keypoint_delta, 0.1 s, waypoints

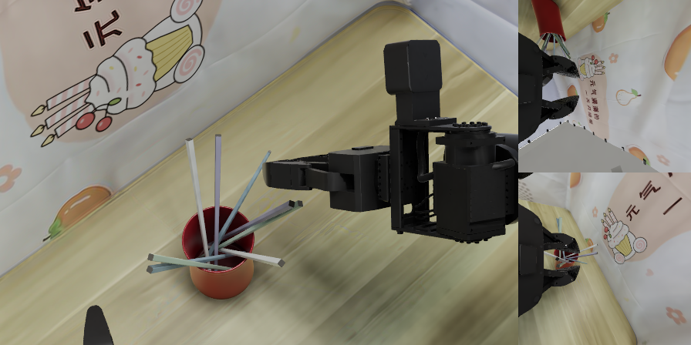R 25 730 389, -61 67 43, 79 48 38, 30. L -147 655 193, -18 -21 96, 16 -97 -18, 43. Camera 949, 0 89 47, 100 0 0

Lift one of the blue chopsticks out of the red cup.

R491512508501505499511511493 L499500500502495499502504502
